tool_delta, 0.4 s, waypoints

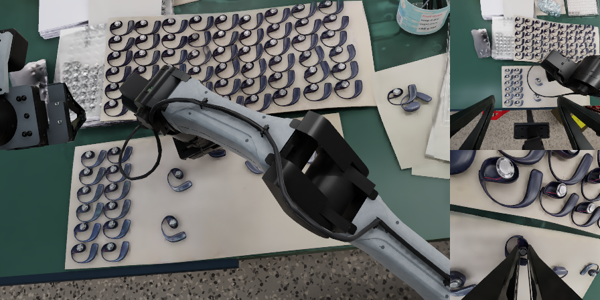R -158 711 337, 14 97 22, 93 -20 30, 16. L -324 421 250, 0 88 47, 100 -2 4, 98. Camera 732, -18 90 40, 98 20 0

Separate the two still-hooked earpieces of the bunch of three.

R498496503502498498513 L500500500500500500460
